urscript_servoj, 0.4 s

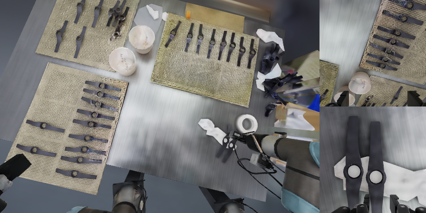R joints 66 -85 129 -134 -90 8, 429 -198 60, 0 0 -100, 26 97 0, 34. L joints 73 -126 112 -104 -83 -15, 341 448 427, 46 13 -88, -30 95 -1, 88. Camera 450 236 583, 11 -3 -99, 20 -98 5
servoj([1.1504, -1.4820, 2.2544, -2.3389, -1.5734, 0.1396]) # right
rq_move(157) # right
servoj([1.2692, -2.1954, 1.9562, -1.8099, -1.4410, -0.2682]) # left
rq_move(0) # left

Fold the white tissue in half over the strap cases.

servoj([1.6352, -1.1736, 1.8078, -1.9374, -1.9730, 0.7664]) # right
rq_move(206) # right
